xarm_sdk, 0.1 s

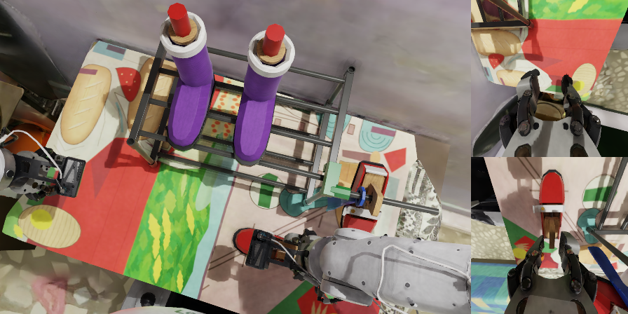R 242 -125 114, -1 25 -97, 100 4 0, 30. L 245 372 170, 17 -30 -94, -98 -8 -16, 39. Camera 221 -5 960, 21 7 -98, 30 -95 0
right.set_servo_cartesian([242.4, -124.7, 113.8, 179.9, -14.7, 92.5])
right.set_gripper_position(211)
left.set_servo_cartesian([245.5, 372.4, 170.0, -170.5, -18.1, -88.4])
left.set_gripper_position(278)

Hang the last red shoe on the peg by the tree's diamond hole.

right.set_servo_cartesian([241.3, -123.5, 110.8, 179.8, -14.9, 92.6])
right.set_gripper_position(215)
left.set_gripper_position(283)
